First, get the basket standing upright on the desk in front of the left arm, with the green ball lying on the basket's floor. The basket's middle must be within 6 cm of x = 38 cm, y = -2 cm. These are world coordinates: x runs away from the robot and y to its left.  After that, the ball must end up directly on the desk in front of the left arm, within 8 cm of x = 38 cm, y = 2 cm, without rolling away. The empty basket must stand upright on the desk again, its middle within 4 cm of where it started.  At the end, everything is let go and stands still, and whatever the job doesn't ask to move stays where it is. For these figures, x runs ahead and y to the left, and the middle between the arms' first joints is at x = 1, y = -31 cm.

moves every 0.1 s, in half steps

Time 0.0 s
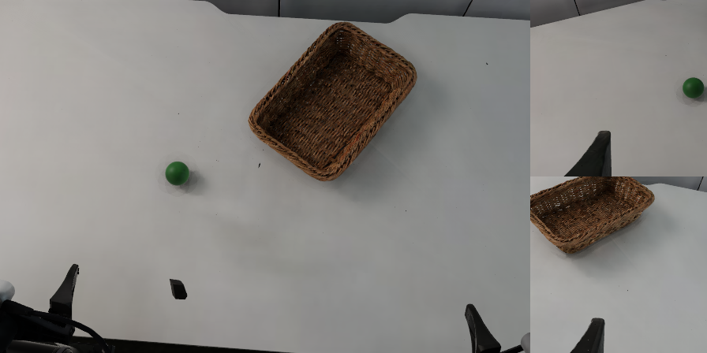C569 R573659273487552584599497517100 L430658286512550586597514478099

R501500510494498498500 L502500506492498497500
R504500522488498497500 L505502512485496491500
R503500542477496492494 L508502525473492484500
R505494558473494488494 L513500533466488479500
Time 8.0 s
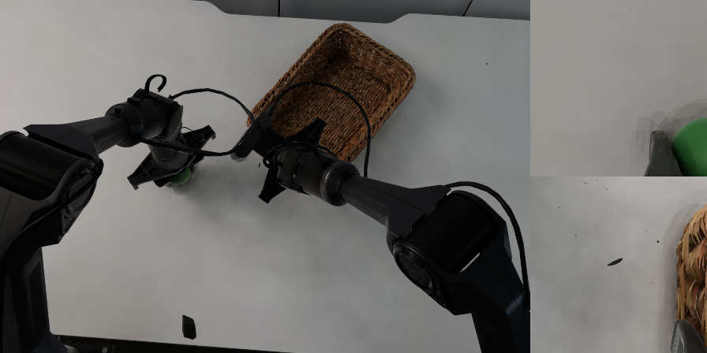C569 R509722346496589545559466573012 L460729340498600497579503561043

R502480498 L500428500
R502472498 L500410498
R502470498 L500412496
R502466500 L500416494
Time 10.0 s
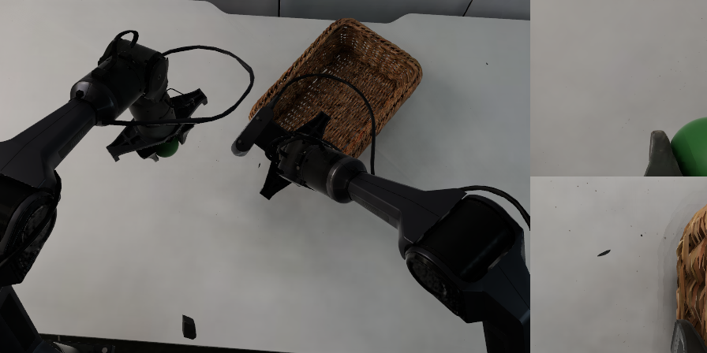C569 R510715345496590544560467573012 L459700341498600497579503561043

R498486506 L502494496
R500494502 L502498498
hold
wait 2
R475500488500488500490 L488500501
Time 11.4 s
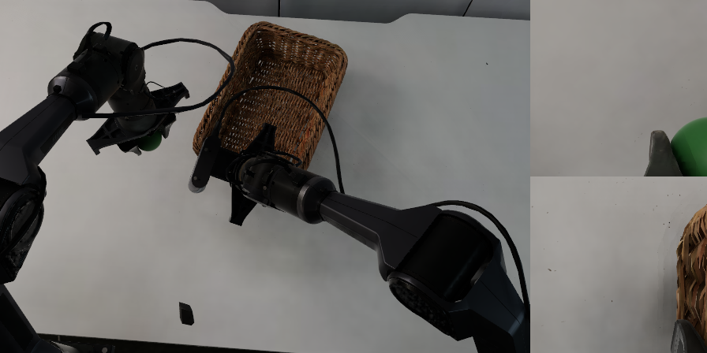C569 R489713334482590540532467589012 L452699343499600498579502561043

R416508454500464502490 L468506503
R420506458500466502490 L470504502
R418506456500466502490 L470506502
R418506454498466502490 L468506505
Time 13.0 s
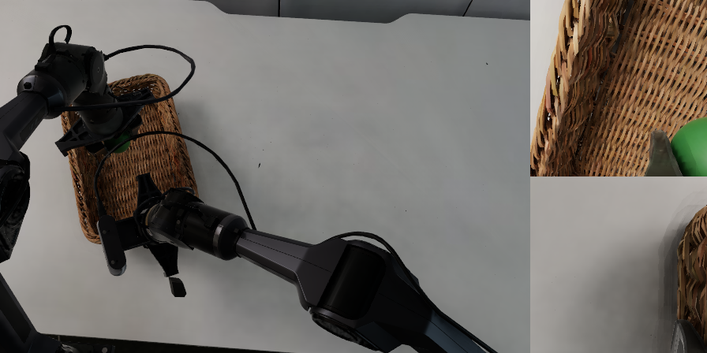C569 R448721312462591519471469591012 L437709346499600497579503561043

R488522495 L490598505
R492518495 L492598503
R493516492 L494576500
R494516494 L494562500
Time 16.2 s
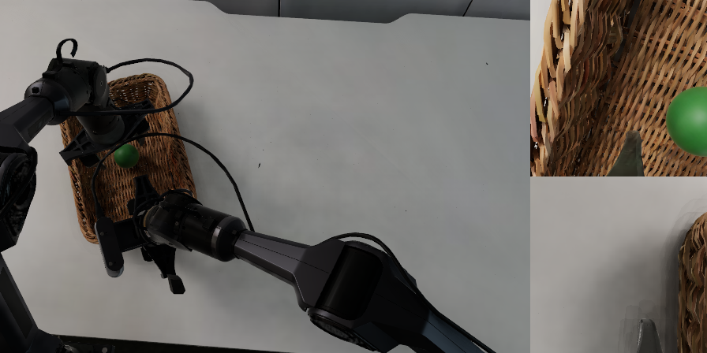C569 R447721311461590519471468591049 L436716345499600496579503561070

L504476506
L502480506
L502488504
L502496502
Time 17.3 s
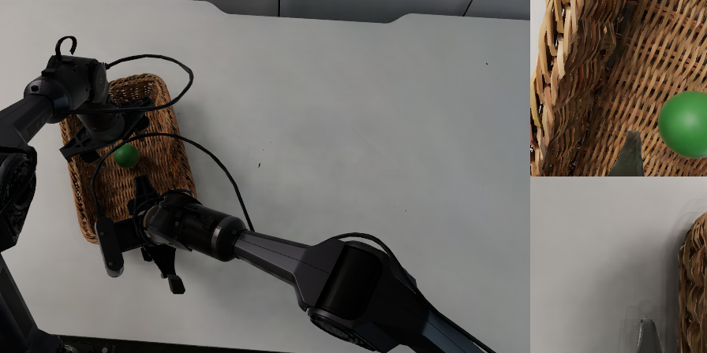C569 R447721311461590519471468591049 L436717347499600498579502561070

L506566500
L506560498
R500500500500500500476 L504542496498500500485
R500500500500500500476 L504528494498500500485
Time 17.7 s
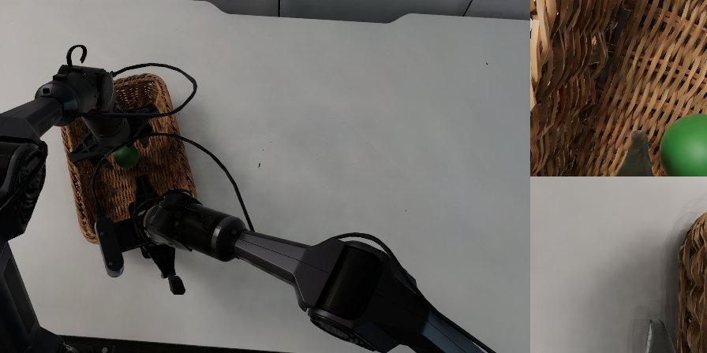C569 R447721311461590519472468591034 L436723347499600498579502561060

R500500500500500500486 L504520494498500500491
L504518494
L501518492
L501518492
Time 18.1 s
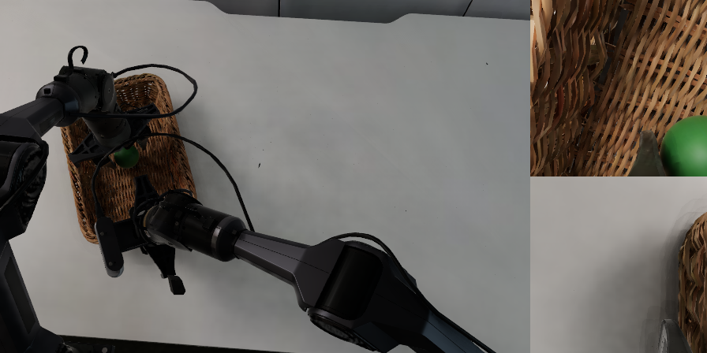C569 R447721311461590519472468591026 L436724347499600498579502561055

L502514494
R500500500500500500474 L502510496498500500460
R500500500500500500474 L502504498500500500460
R500500500500500500488 L500502500500500500460
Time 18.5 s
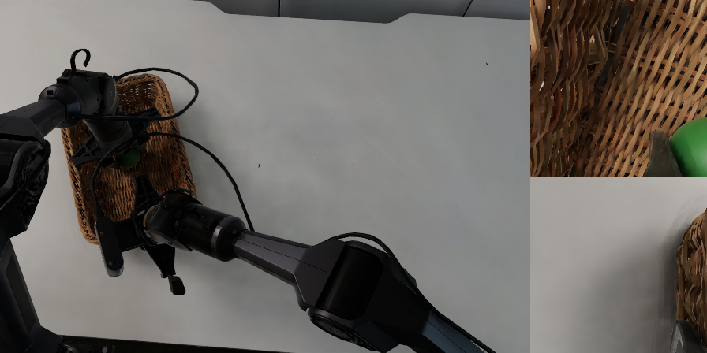C569 R447721311461590519472468591013 L437725347499600497580503560044

R500500500500500500488 L500502500500500500460
R500500500500500500488 L500502500500500500460
R500492500 L500472498
R502482500 L500442498
R502472500 L500416496
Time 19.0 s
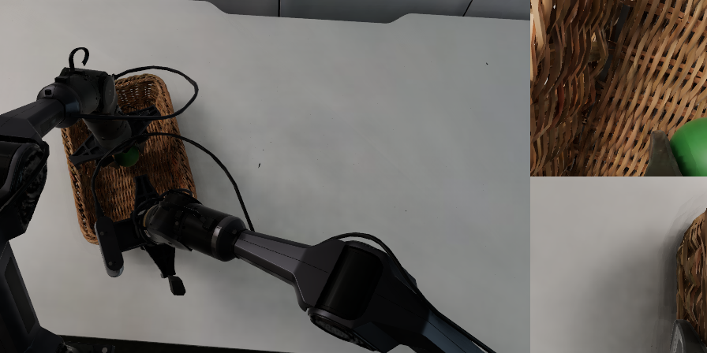C569 R447721311461590519472469591013 L437722346499600497580503560044

R502466500 L500402498
R500462500 L500404504
R496462502 L500416504
R492464505 L500438502
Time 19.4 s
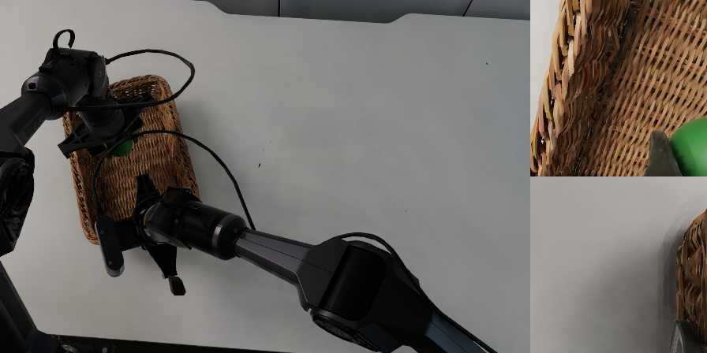C569 R449719311463591517471471591013 L437711346499600497580503561044

R490464505504498506490 L500446502
R488464505504498506490 L500450502
R489462507506498506490 L500450504
R489462507506498506490 L500454504
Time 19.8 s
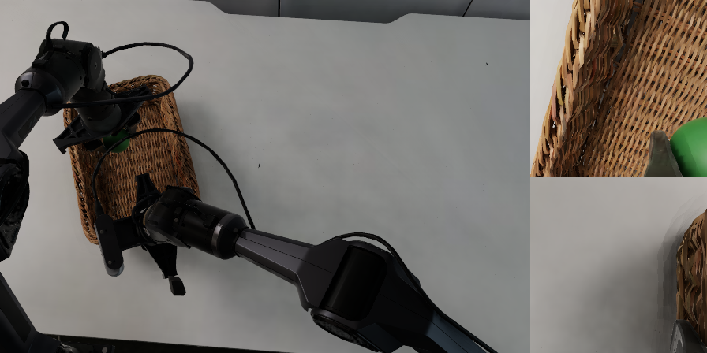C569 R449718310464592517472472592013 L437706346499600496580503561044

R487462507507498508490 L500458504
R487460507507498508490 L500460504
R485460507507496508490 L498460504
R487460507507496508490 L498458504
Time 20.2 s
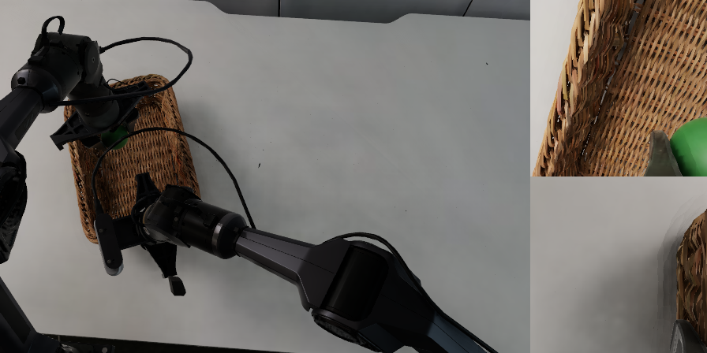C569 R449717310464592517472472592013 L437703346499600496580503561044

R487462507507498508490 L500464504
R487464507507498508490 L500470502
R487466507507498508490 L498474502
R487468507507496508490 L498476504
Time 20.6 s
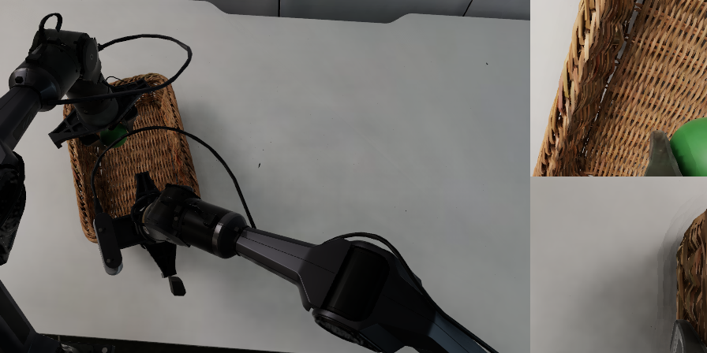C569 R449716310464592517472472592013 L437702346499600496580503561044

R486468505507496508490 L498478504
R486472505506498506490 L500478504
R488482505504498506490 L500480502
R492490503 L498488502
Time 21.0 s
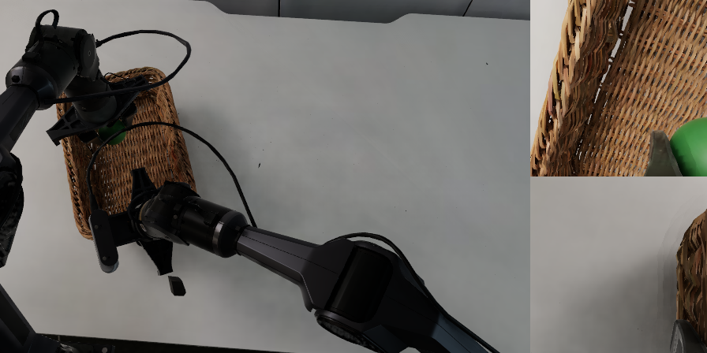C569 R448713311461590518473470591013 L437699347499600497579503561044

R496498500 L500494500
hold
hold
R502504500
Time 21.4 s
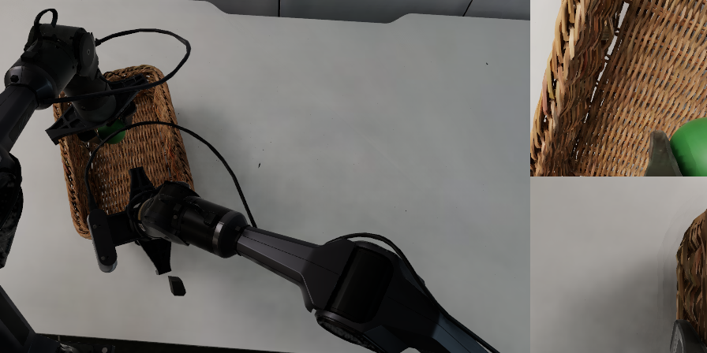C569 R447712311460590519473469591013 L437699347499600497579502561044

R502504500
R502504500
R502504500
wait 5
R525504514500510498490 L488502499
R550504528500522498490 L478502498
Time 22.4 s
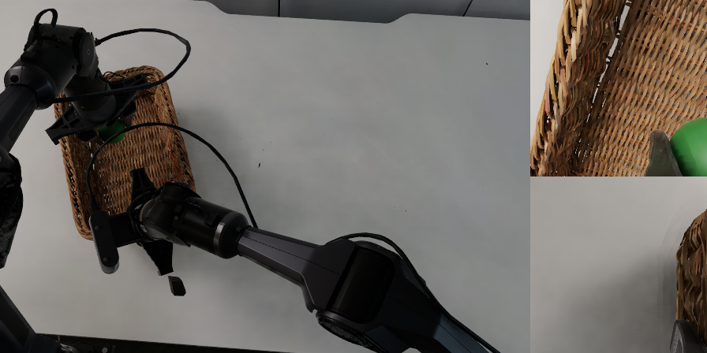C569 R449713311462590519473469591013 L436699347499600498579502561044

R572502543500532500490 L474502496
R578498554500540502490 L472504496
R573496556502538504490 L475506494
R573496554502538502490 L475508494
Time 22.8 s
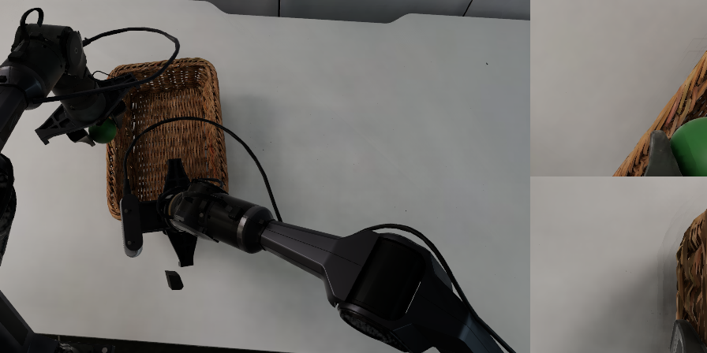C569 R461714317466590526490469594013 L433698347499600498579502561044

R574498552500538502490 L475510494
R570498547500534502490 L478510496
R572498548500536502490 L478512496
R576500550500538500490 L478514498
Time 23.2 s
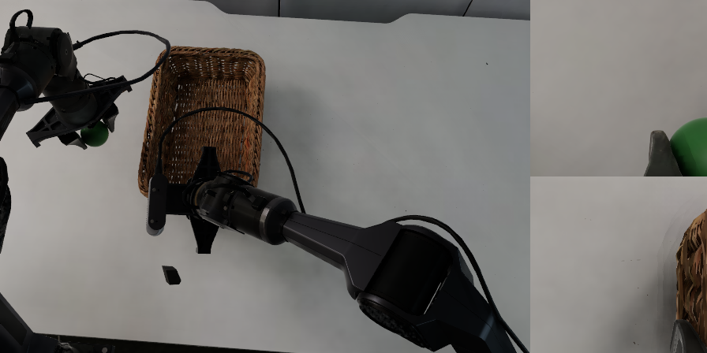C569 R471714324471590533507468595013 L429699345499600496579503561044

R574500548500536500490 L480516498
R578500548500536500490 L482520499
R582500548500538500490 L482524499
R576502544500534500490 L484524501
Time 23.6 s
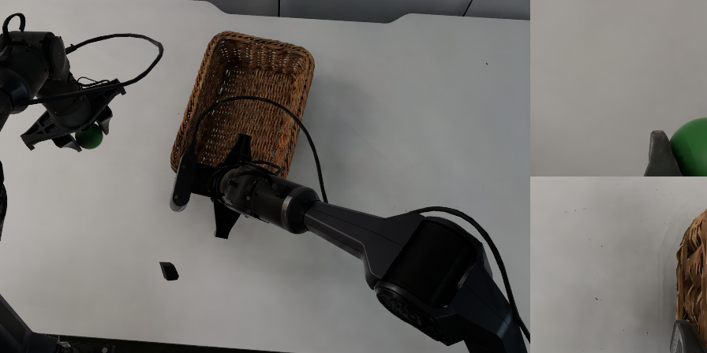C569 R483714331478590538525468591013 L427701345499600497579503561044

R578502546500536500490 L484540499
R582502548500538500490 L484558499
R578504544500536498490 L484566499
R580506544500536498490 L488582499
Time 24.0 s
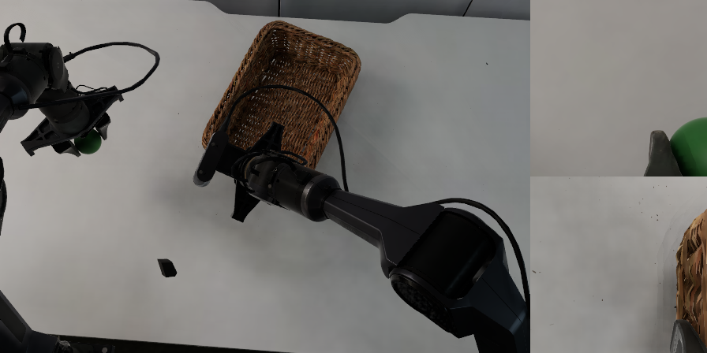C569 R494714338484590542542468585013 L425707345499600497579502561044

R580510542500536498490 L492592501
R583512540500536496490 L496602500
R562510529500526496490 L496576498
R556524526500522496490 L496572498
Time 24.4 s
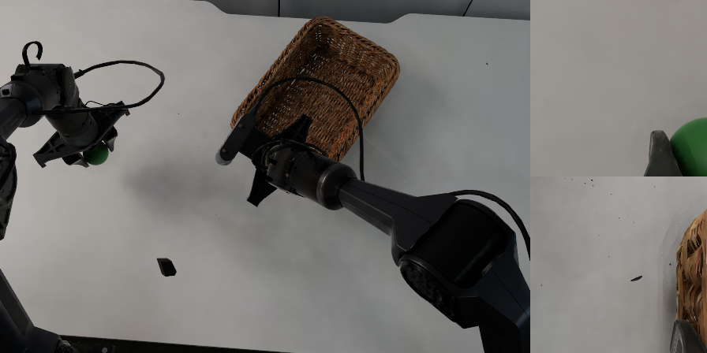C569 R503715343491589544555467577013 L425719345499600497579502561044

R558540526498520494490 L496574498
R545548516498516496490 L496572498
R533554509498510494490 L498564496
R524542502498506494490 L498542496
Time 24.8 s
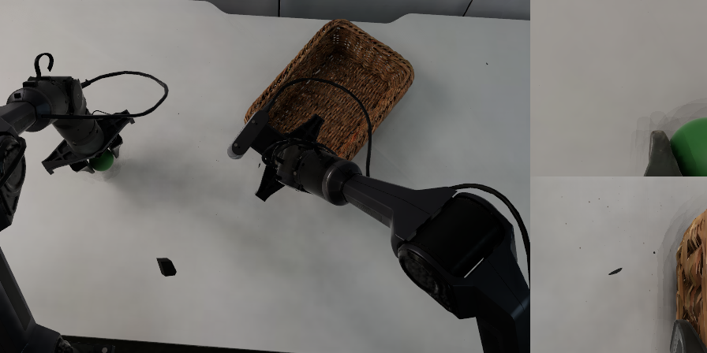C569 R507720346493589545560467573013 L425727346499600497579502561044

R520528500498504494490 L496528494
R516516499498504494490 L496518494
R516514499498504494490 L497516492
R518514499496504494490 L497516492
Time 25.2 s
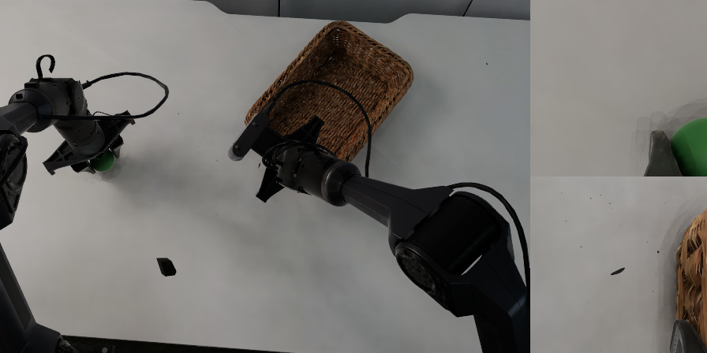C569 R507721346493589546559467573013 L425728346499600498579502561044

R518514499496504494540 L497516492498500500528
R516514499498504494540 L498514494498500500528
R514512497498504496532 L498510496498500500524
R512512497498504496512 L498504498498500500505
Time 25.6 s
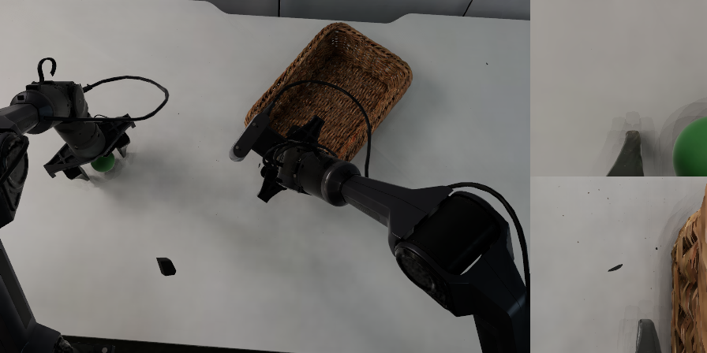C569 R508721346494589546558466574051 L424730345499600497579502561070

R508510495
R506508496
R504504498
hold
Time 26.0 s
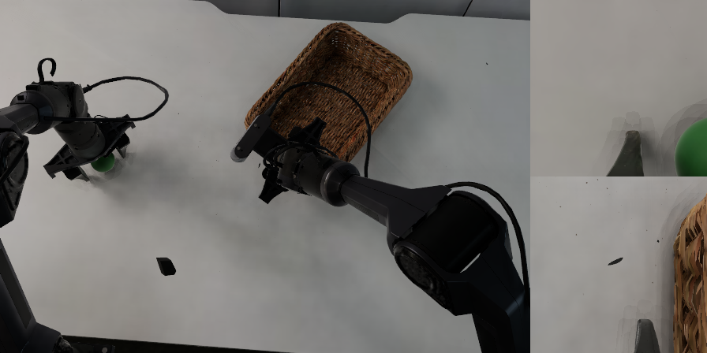C569 R509722346496589545559466573051 L424730345499600497579502561070

R501480488 L500472500
R504458476 L500446498
R507424457 L500404500
R504398446 L500370502
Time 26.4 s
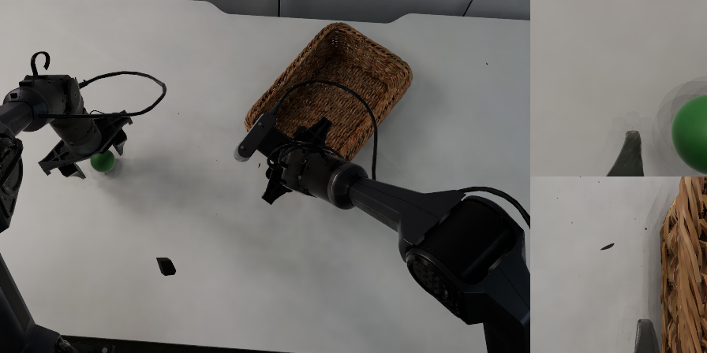C569 R511715343497589545560466572051 L424723345499600496579503561070

R500400444 L500370504
R498414448 L500386502
R497450464 L500428500
R498476478 L502460498
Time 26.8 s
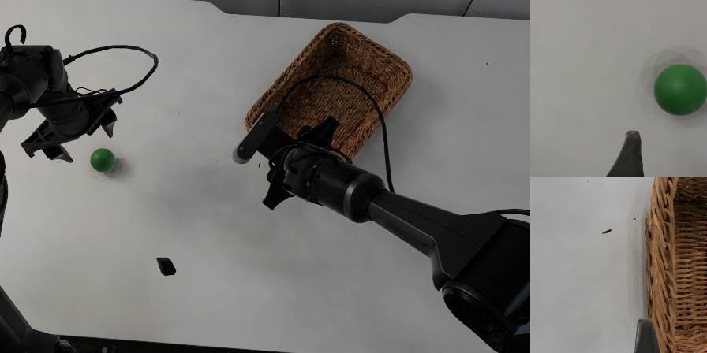C569 R511703337497589546561466572051 L424708345499600496579503561070

R497494486 L502478500
R497498490 L500484502
R495496490 L500484502
R495494490 L500484504
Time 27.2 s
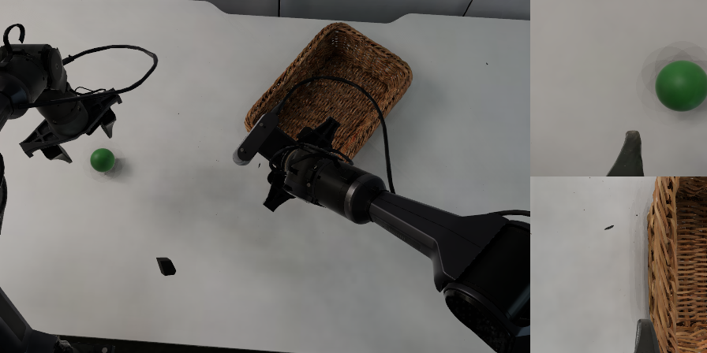C569 R512703336497589545560466572051 L424707345499600496579503561070

R495494492 L500486504
R496496496 L500492502
L502496502
hold
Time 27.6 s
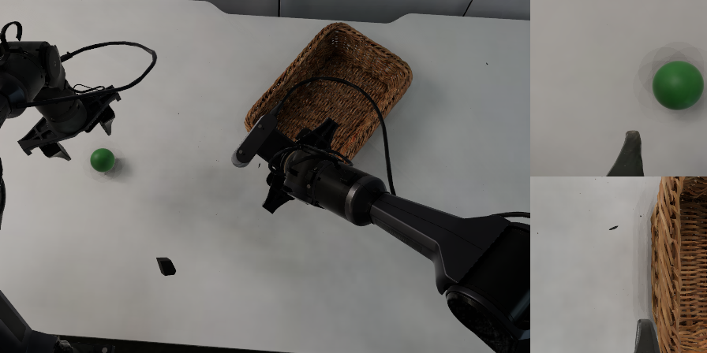C569 R511702336496589545560466573051 L424706345499600497579503561070

hold
hold
hold
hold
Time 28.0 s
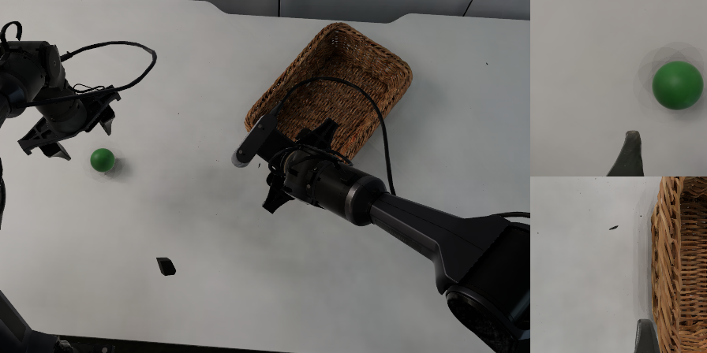C569 R511702336496589545560466573051 L424706345499600497579503561070

hold
hold
hold
hold
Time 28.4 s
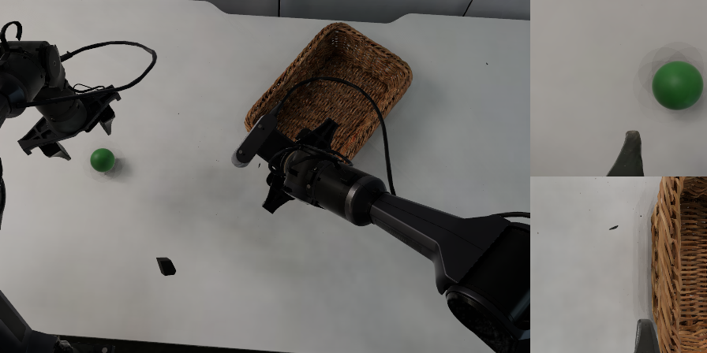C569 R511702336496589545560466573051 L424705345499600497579503561070

hold
hold
hold
hold
